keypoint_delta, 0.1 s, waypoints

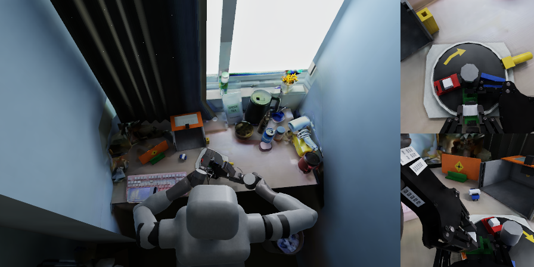R 25 1300 497, -88 28 38, 40 0 92, 56. L 18 1288 496, 24 83 51, 91 0 -42, 23. Camera 1335, -2 87 50, 100 2 0

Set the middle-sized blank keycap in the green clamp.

R541482487498503495502504503 L500500500496500502504500498
